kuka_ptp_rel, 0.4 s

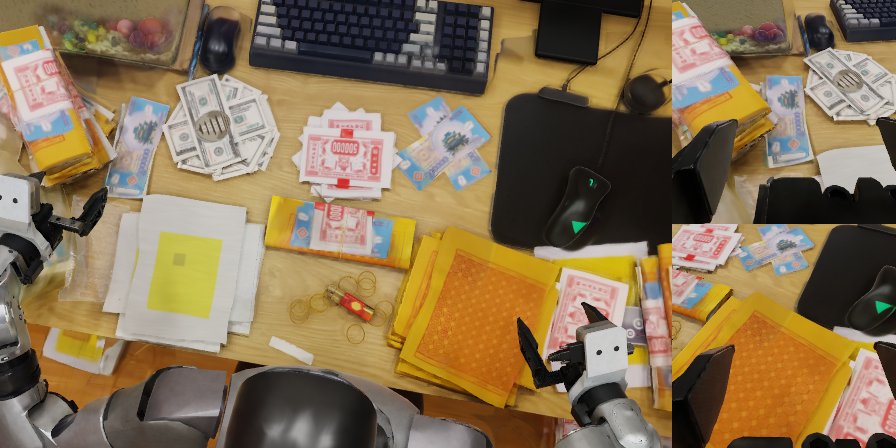R joints 13 -38 -66 -49 9 79 86, 174 -268 164, 75 35 -57, 40 -92 -4, 81. L joints 29 64 65 -12 -59 54 -35, 224 368 170, 85 -10 -52, -9 -100 4, 81. Camera 80 -8 944, 20 4 -98, 19 -98 0

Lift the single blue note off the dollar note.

L: PTP_REL {A1 -5.36, A2 -2.37, A3 -9.54, A4 -3.62, A5 -9.80, A6 1.88, A7 22.47}
